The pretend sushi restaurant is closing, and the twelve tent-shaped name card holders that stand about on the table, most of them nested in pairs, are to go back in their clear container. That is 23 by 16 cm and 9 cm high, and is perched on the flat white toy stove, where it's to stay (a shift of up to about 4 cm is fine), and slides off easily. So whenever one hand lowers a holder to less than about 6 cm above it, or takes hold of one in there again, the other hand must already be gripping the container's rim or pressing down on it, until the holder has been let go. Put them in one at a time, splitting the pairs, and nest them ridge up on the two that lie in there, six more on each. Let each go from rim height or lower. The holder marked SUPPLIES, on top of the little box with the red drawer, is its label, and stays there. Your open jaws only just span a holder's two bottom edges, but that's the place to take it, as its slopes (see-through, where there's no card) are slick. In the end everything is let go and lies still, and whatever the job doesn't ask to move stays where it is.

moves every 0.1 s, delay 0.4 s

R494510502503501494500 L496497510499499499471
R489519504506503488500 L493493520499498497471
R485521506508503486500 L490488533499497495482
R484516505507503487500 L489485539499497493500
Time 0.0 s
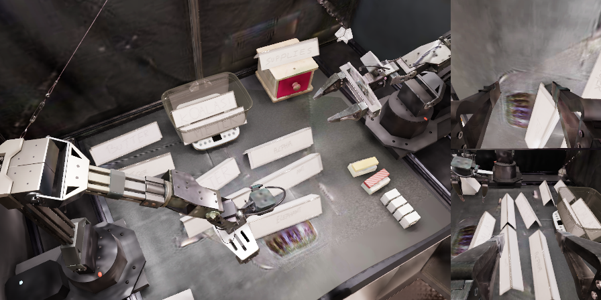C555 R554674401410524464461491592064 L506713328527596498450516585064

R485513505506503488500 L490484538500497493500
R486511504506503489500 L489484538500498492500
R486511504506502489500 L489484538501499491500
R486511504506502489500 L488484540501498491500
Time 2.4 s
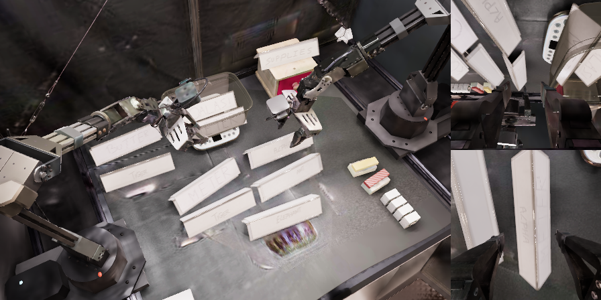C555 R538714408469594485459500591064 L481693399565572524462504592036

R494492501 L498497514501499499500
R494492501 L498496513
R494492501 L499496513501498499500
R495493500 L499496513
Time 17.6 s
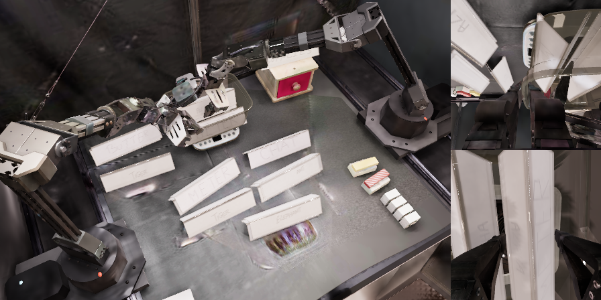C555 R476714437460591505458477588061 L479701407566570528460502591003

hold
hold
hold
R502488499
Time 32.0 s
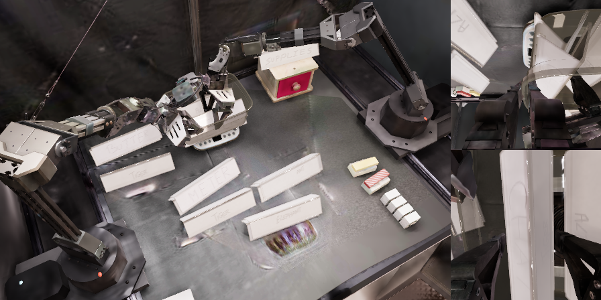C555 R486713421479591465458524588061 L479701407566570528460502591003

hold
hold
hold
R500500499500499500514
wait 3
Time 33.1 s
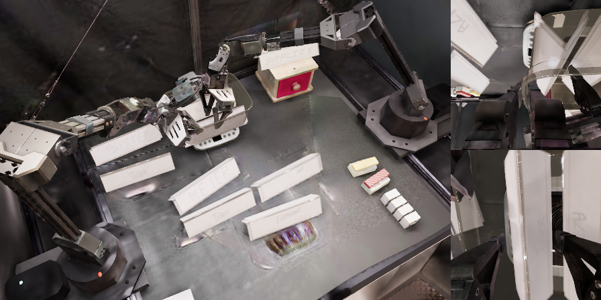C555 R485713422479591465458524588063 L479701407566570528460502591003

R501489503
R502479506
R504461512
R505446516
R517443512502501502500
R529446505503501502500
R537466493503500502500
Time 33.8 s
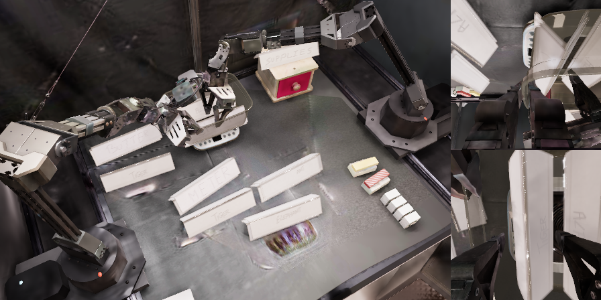C555 R486709422480591465457524587063 L479701407566570528460502591003

R540486484503499500500
R539499479503499500500
R537506473504498500500
R536511472504499500500
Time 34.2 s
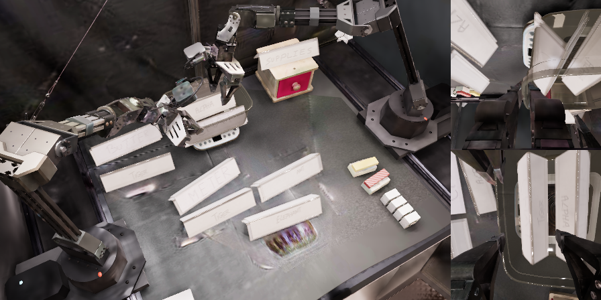C555 R494688426476591467457520588063 L479701407566570528460502591003

R535514472504499500500
R533516471504499500500
R533519472504499500500
R532520471504498500500
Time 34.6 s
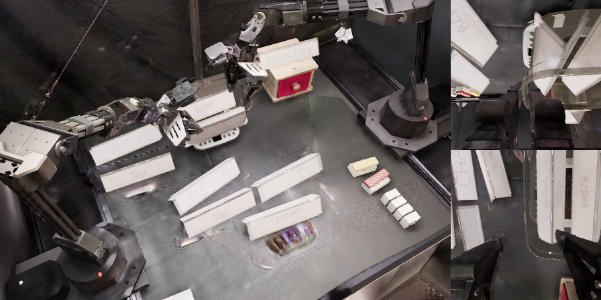C555 R506687418475592471455516588063 L479701407566570528460502591003

R531522471504498500500
R531524471504499499500
R530524471504499499500
R530525472504499500500
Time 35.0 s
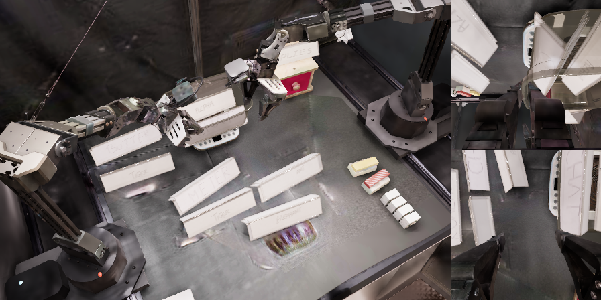C555 R516690408473593474453511588063 L479701407566570528460502591003

R530527472504498500500
R530528473504498499500
R528530476504498499500
R524530481504499499500
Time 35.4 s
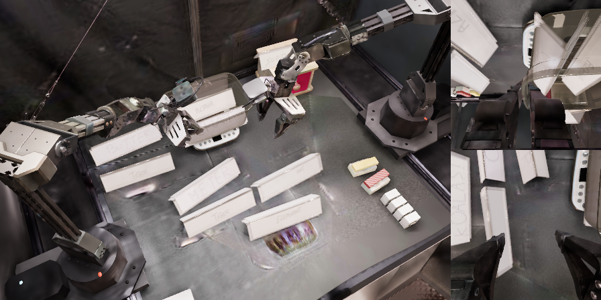C555 R525694399471593477453507588063 L479701407566570528460502591003

R519527486504499499500
R516524489503499499500
R515522492503499498500
R512522495503499498500
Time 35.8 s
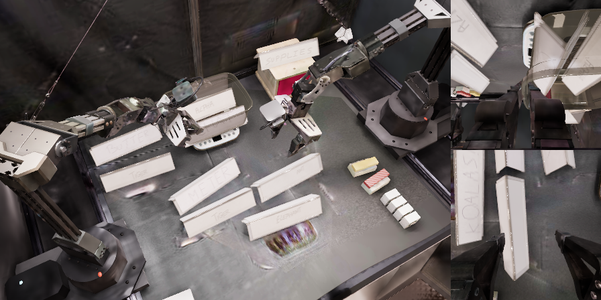C555 R533701389470593479451504587063 L479701407566570528460502591003

R510521498502500498500
R508522500502500497500
R508523501502500497500
R509524500502500497500
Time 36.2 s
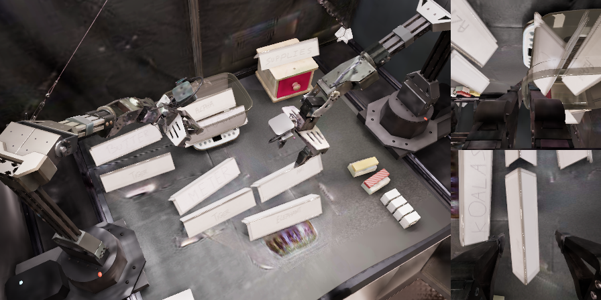C555 R537705385468593481450501587063 L479701407566570528460502591003

R509524500502500496500
R509523500503500496500
R508519501503500496500
R508517501502499496500
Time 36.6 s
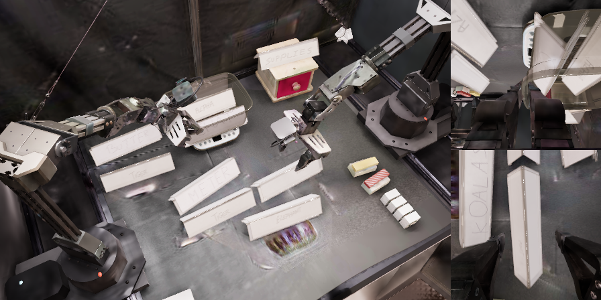C555 R538707384467592480451501587063 L479701407566570528460502591003

R508516503502499496500
R508516503502500496500
R507516504502500496500
R507516503503500497500
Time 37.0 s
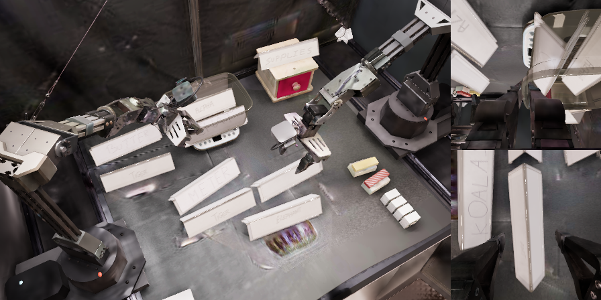C555 R538709383468593480451501587063 L479701407566570528460502591003

R505512503502500498500
R503508501
R502503500
hold
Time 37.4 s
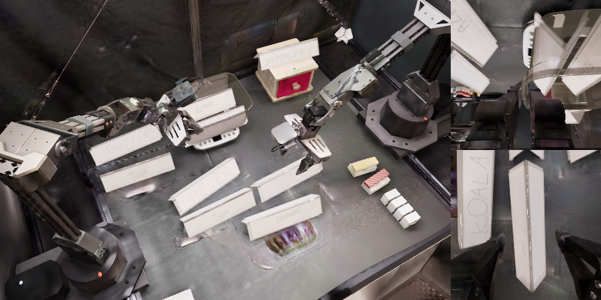C555 R539711384469593481451501587063 L479701407566570528460502591003

hold
hold
hold
hold
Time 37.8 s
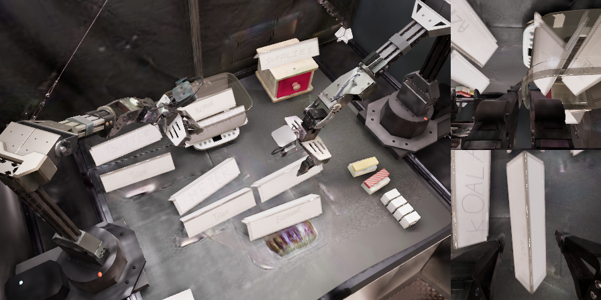C555 R540713384470594482451501587063 L479701407566570528460502591003

R500509500
R500517500
R500522500
R501522500
R501519500
R501515500
R501512500
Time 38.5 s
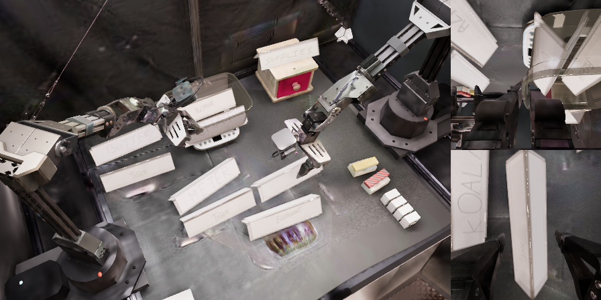C555 R540716384470594482450501587063 L479701407566570528460502591003

R500507499
R501507500
R500508500
R500509500
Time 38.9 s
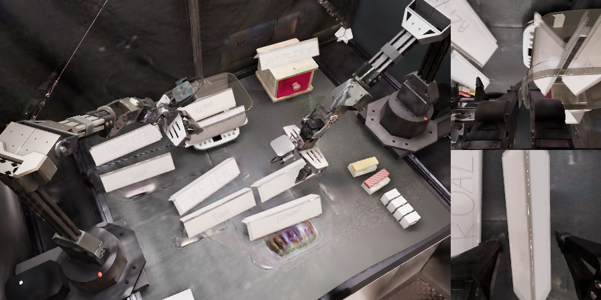C555 R540723384470594482451501587063 L479701407566570528460502591003

R501509500
R500506500
R501504501
hold
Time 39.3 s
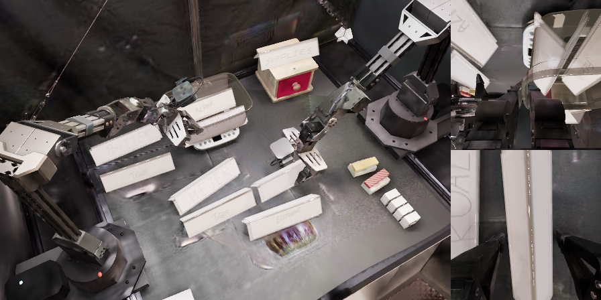C555 R540725384470594482451501587063 L479701407566570528460502591003

hold
hold
hold
R500501500500501499460
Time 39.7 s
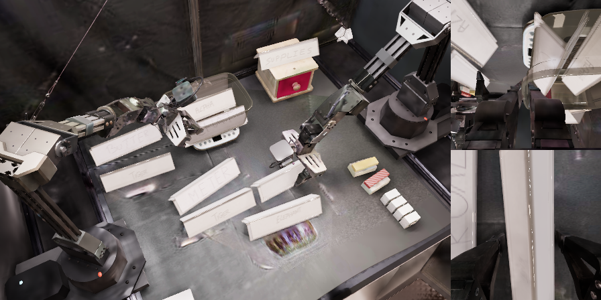C555 R540727384470594482451501587063 L479701407566570528460502591003

R500501500500501499460
R500501501500500499460
R500500501500500499460
R500500500500501499460
R500496500
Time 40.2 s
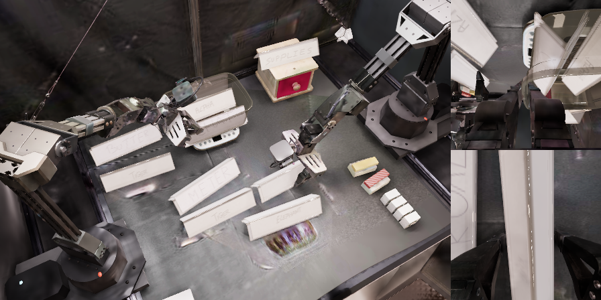C555 R540727384470594482450501587061 L479701407566570528460502591003

R500490500
R499478500
R497466499
R494456498499500503490
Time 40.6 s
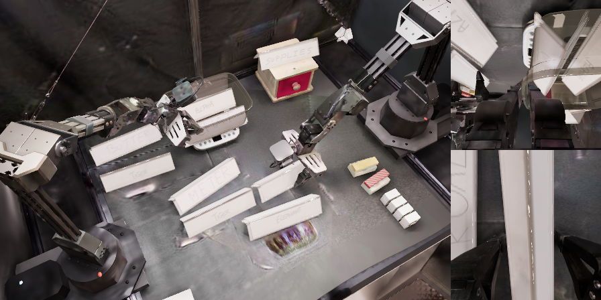C555 R540727384471594482451501587061 L479701407566570528460502591003

R493452497499500504490
R493465497499500504490
R494478496498500503490
R494487496498499503490
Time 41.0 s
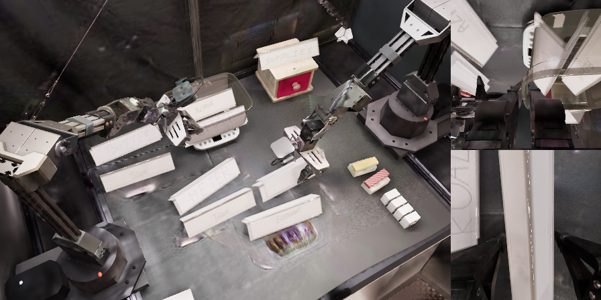C555 R542721385474595484451501587061 L479701407566570528460502591003

R494488496498499503490
R493488496498500504490
R492488496498500504490
R494491498
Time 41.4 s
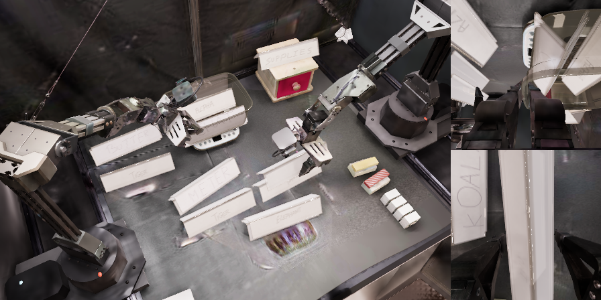C555 R542715385474595484451501587061 L479701407566570528460502591003

R497495499
R498497499
R498498500
hold
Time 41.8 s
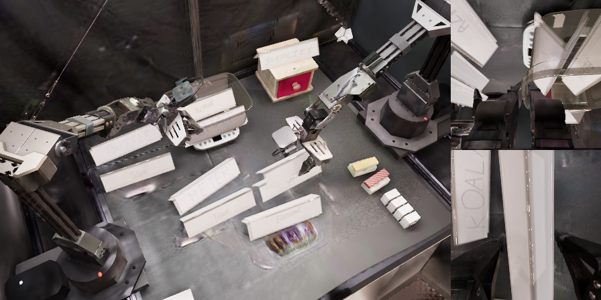C555 R541713384472594483451501587061 L479701407566570528460502591003

hold
hold
R496492505
R492483510
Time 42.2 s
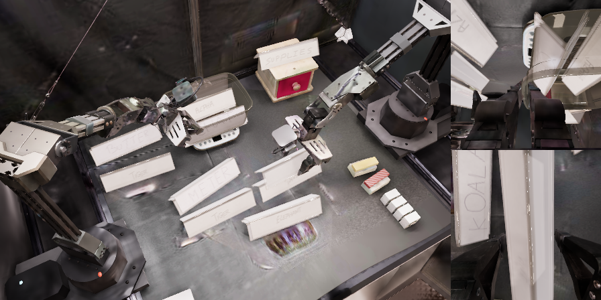C555 R540712384471594482451501587061 L479701407566570528460502591003

R485479520501501500490
R480479528
R479482529502502500490
R478484530502503500490
R477485530503502501490
R476487532503501500490
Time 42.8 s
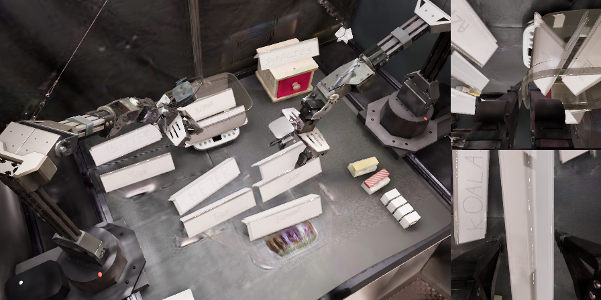C555 R537706387470594482450500586061 L479701407566570528460502591003

R483493524
R484496524502502499490
R482495525503502499490
R477493531504502500490
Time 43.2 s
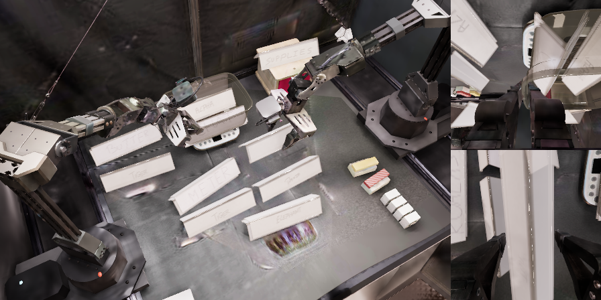C555 R527698399467593486451496587061 L479701407566570528460502591003

R483496525503502500490
R483496525503502499490
R480495526503501499490
R477493531503502500490
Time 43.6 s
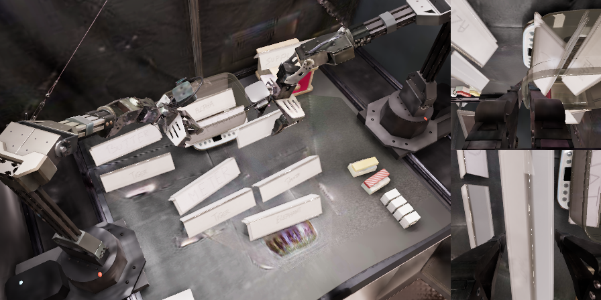C555 R520694407466593489452493588061 L479701407566570528460502591003

R483497525503502500490
R482497524503502500490
R479496524503501499490
R474493530503502500490
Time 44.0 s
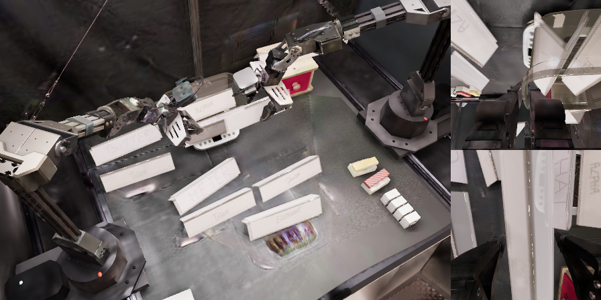C555 R514691415464593492453490588061 L479701407566570528460502591003

R481496525502502500490
R481498524502502500490
R476496523503501500490
R471495527503502500490
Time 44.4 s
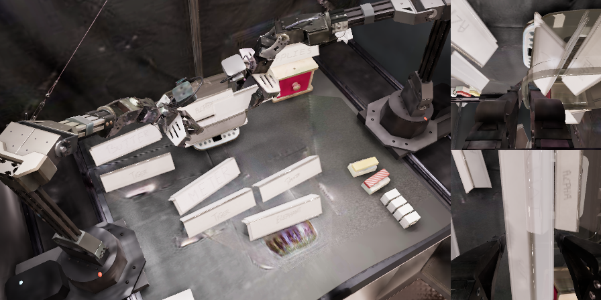C555 R505687424463593496455485588061 L479701407566570528460502591003

R479497522
R476504515502502499490
R468509509502501499490
R464510505502501500490
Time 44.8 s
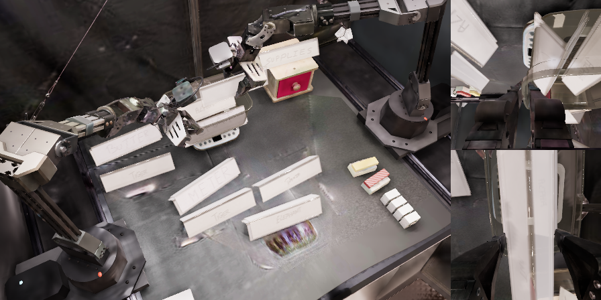C555 R497684432461592500456482588061 L479701407566570528460502591003

R471522502
R478532498
R481538495
R488527494
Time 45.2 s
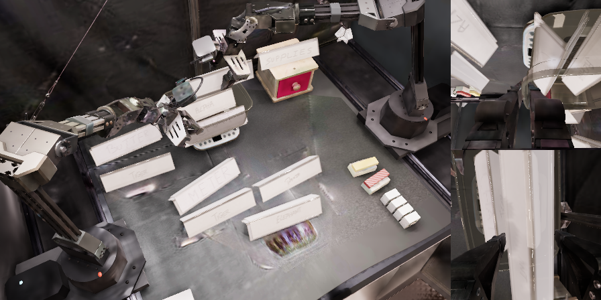C555 R486686437460592502458479588061 L479701407566570528460502591003

R493525496
R496525498
R499529499
R502529499
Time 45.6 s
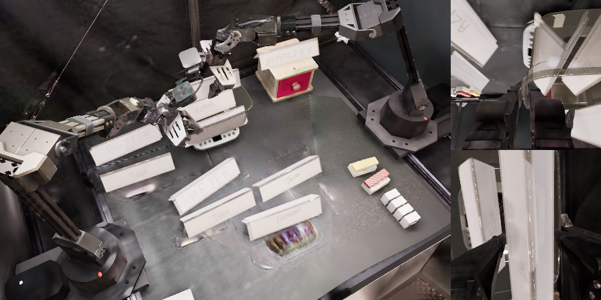C555 R480696437461592503458479588061 L479701407566570528460502591003

R503525500
R504522500
R504519501
R504518501
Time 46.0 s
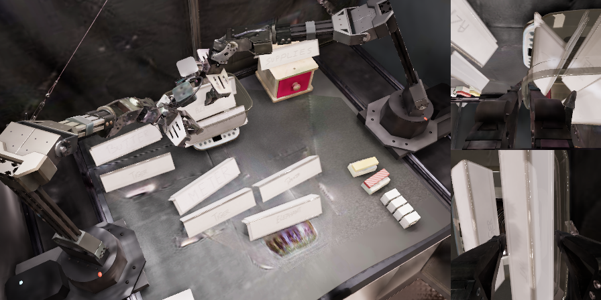C555 R478702437459591503458478588061 L479701407566570528460502591003

R504517502
R504517502
R504516502
R504514502
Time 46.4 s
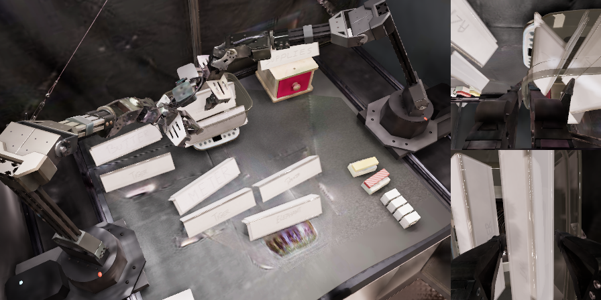C555 R477707437459591503458478588061 L479701407566570528460502591003

R505511502
R505508503
R505508503
R505508502
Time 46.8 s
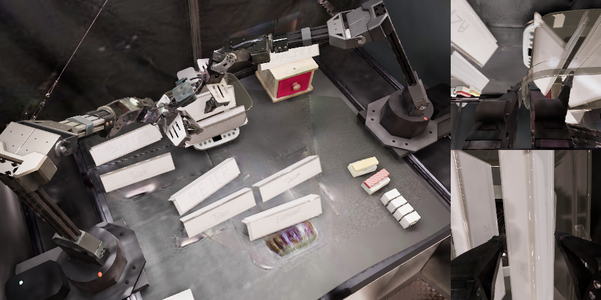C555 R477710437459591503458478588061 L479701407566570528460502591003

R505508502
R503505501
R502504501
R502502500
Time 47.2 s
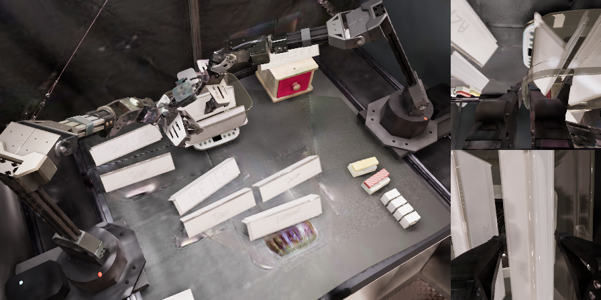C555 R477711437459591503458478588061 L479701407566570528460502591003

hold
hold
hold
hold
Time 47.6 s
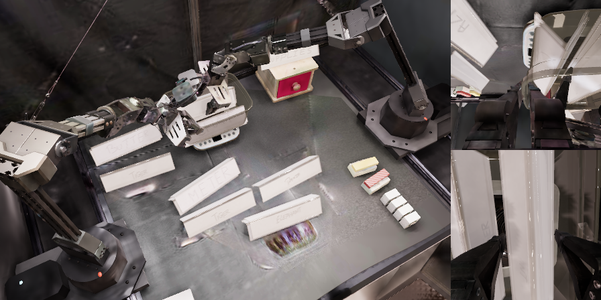C555 R478712437460592503458479588061 L479701407566570528460502591003

R500500499500500500514
hold
hold
hold
hold
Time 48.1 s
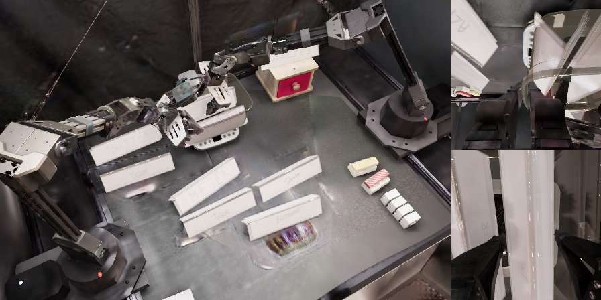C555 R478712437460592503459479589061 L479701407566570528460502591003

hold
hold
hold
R502488500
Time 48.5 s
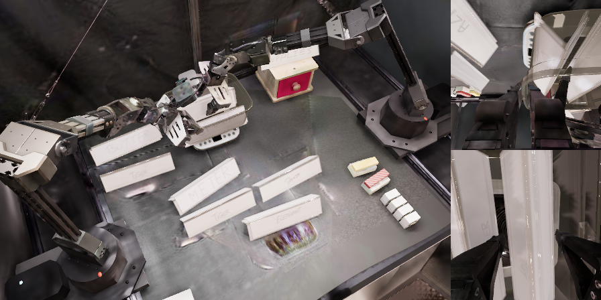C555 R478712437460592503459479589063 L479701407566570528460502591003

R505477499
R509457499
R511438498
R519432499499499502500
R525431499498498502500
R532452492498498501500
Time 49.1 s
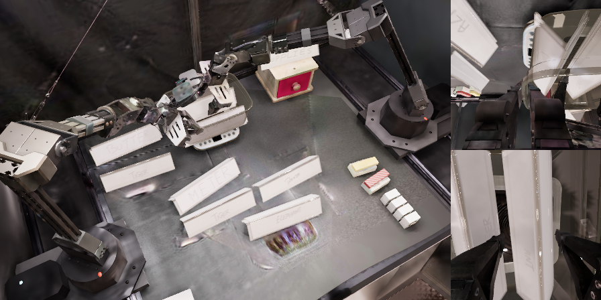C555 R480711437463593503458480589063 L479701407566570528460502591003

R536474487498499500500
R535489483497499500500
R532496475497498500500
R530501471497498500500
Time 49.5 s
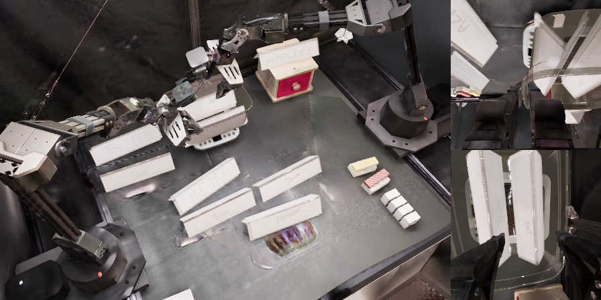C555 R487691436462593502457481589063 L479701407566570528460502591003

R529504469497498500500
R528505468497498500500
R527506467497499499500
R527509468497499499500
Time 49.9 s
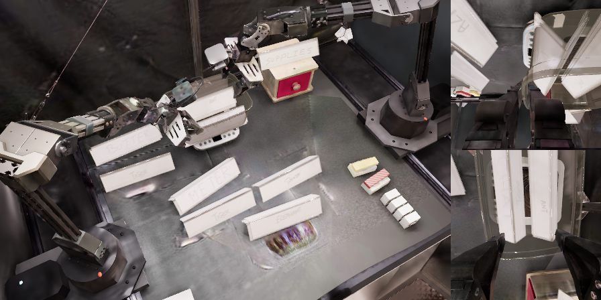C555 R501688430464593498456485589063 L479701407566570528460502591003

R526509468497498499500
R526510468497498499500
R525511468497498499500
R525512468497499499500
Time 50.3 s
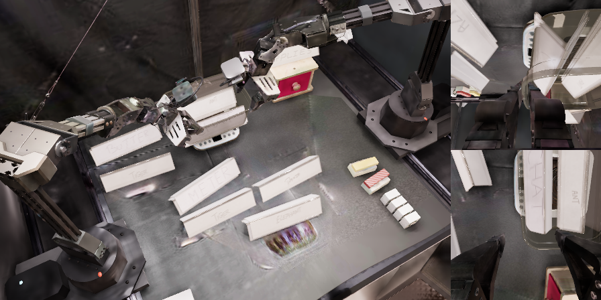C555 R511691419466594494455489589063 L479701407566570528460502591003

R525512468496499499500
R526512468497498499500
R526513468497498498500
R525515468497498498500
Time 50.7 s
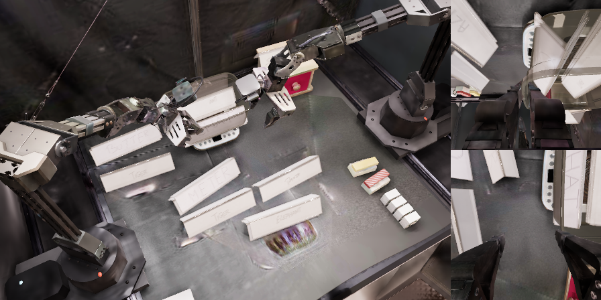C555 R520695408467594490454493588063 L479701407566570528460502591003

R524516469497498499500
R522518472
R519518476498499499500
R516517481
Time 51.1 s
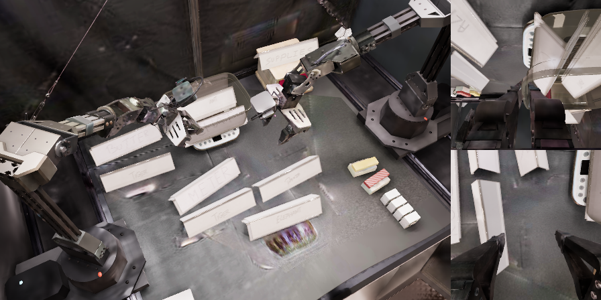C555 R529700396469594486452497588063 L479701407566570528460502591003

R512515487
R510514489
R507513493
R505514496
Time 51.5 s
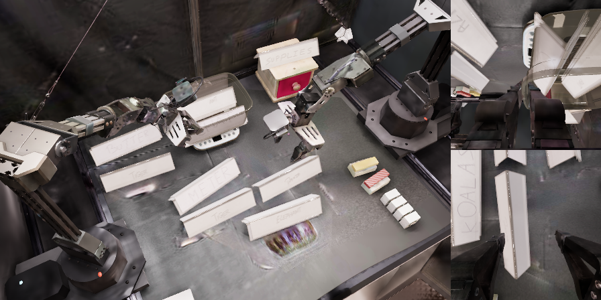C555 R536705387470594483452500587063 L479701407566570528460502591003

R504515498
R504515498
R504515497
R505516497
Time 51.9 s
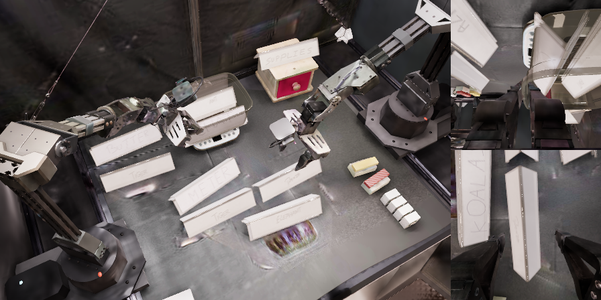C555 R538707384469593483452500587063 L479701407566570528460502591003

R504513499
R503510499
R502508500
R502508501
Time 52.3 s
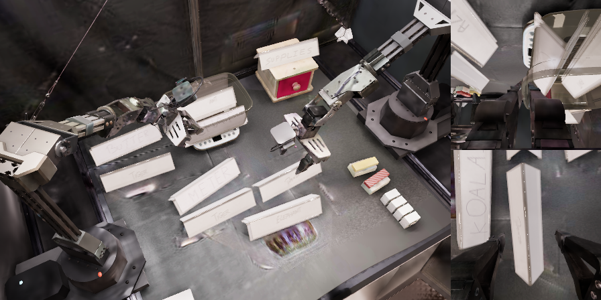C555 R539710383469593483452500588063 L479701407566570528460502591003

R502507501
R502507501
R502505500
R501503500
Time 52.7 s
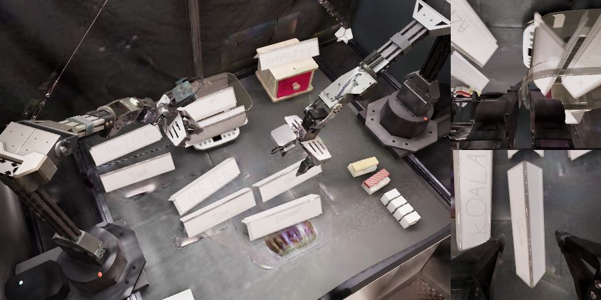C555 R539711383469593483452500588063 L479701407566570528460502591003

hold
hold
hold
hold
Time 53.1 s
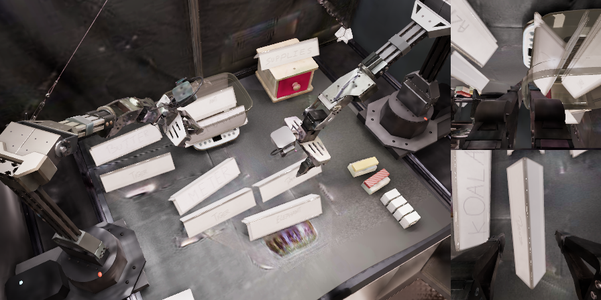C555 R539713383470594483451500587063 L479701407566570528460502591003

R500510500
R501520500
R500525500
R500523500
R500520500
R500516500
